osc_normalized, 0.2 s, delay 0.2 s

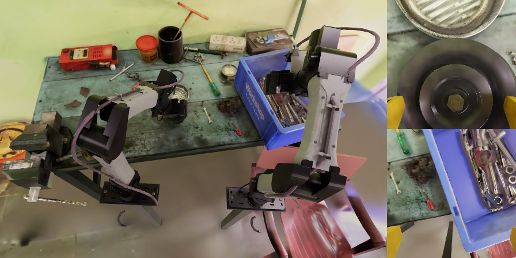R 268 -272 306, 47 1 -88, -1 -100 -1, 94. L 331 101 58, 33 -18 -93, 2 -98 20, 88. Camera -189 2 846, 49 1 -87, 4 -100 1

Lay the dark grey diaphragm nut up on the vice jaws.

[0.000, 0.000, 0.000, 0.000, 0.000, 0.000, -1.00, 0.010, 0.002, 0.009, -0.001, -0.010, 0.000, -0.85]
